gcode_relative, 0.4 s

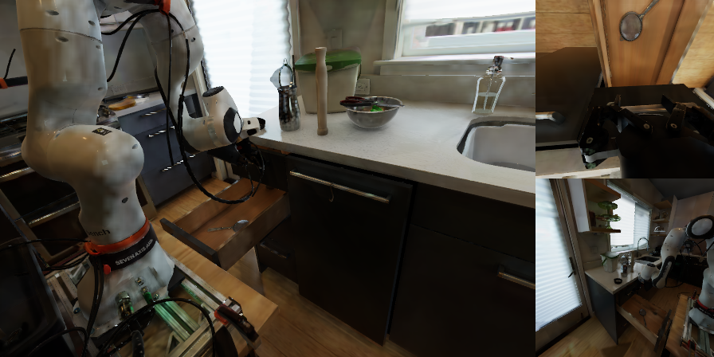R 509 105 -94, 36 7 -93, 0 100 7, 85. Camera -100 -567 370, 62 61 -50, 64 -76 -13

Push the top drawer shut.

G91 G1 X24.5 Y-0.4 Z0.2 A0.2 B-1.4 C0.0 S85.3
